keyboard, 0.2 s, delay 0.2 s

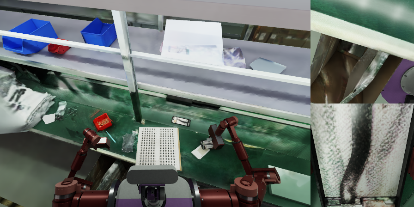R 419 1177 513, -1 100 0, -12 0 99, 74. L -430 1139 464, 2 100 5, 100 -2 1, 92. Camera 1217, -2 79 62, 100 2 0

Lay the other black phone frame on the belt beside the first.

R> a11 w50 e8 x11
